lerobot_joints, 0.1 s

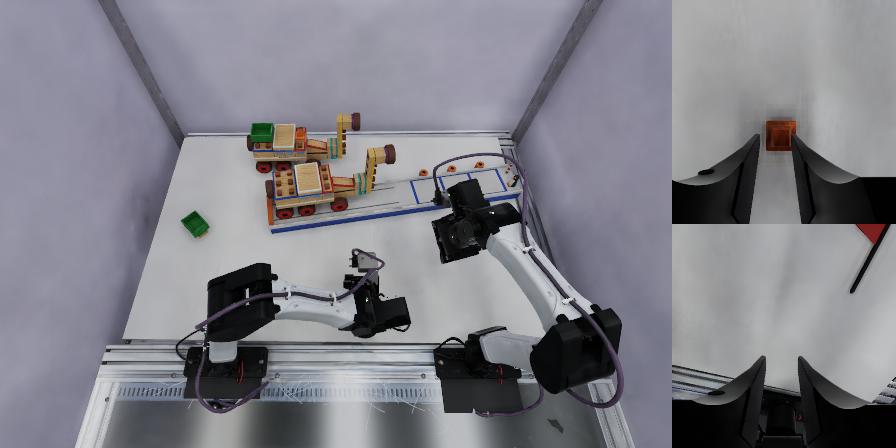R joints 16 70 59 -60 0 -1, 226 -242 136, 33 9 -94, 28 -96 1, 29. L joints -81 108 66 -37 -50 -76, 163 -27 45, 77 0 -64, 2 -100 2, 29. Camera -173 15 960, 51 2 -86, 1 -100 -2
{"right_j1.pos": 15.6, "right_j2.pos": 70.3, "right_j3.pos": 59.3, "right_j4.pos": -60.0, "right_j5.pos": 0.3, "right_j6.pos": -0.6, "right_grip.pos": 35, "left_j1.pos": -80.6, "left_j2.pos": 107.6, "left_j3.pos": 65.8, "left_j4.pos": -37.4, "left_j5.pos": -49.7, "left_j6.pos": -76.4, "left_grip.pos": 35}

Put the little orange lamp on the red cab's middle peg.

{"right_j1.pos": 15.6, "right_j2.pos": 70.3, "right_j3.pos": 59.3, "right_j4.pos": -60.0, "right_j5.pos": 0.3, "right_j6.pos": -0.6, "right_grip.pos": 36, "left_j1.pos": -79.7, "left_j2.pos": 108.8, "left_j3.pos": 65.1, "left_j4.pos": -33.9, "left_j5.pos": -48.9, "left_j6.pos": -74.4, "left_grip.pos": 34}
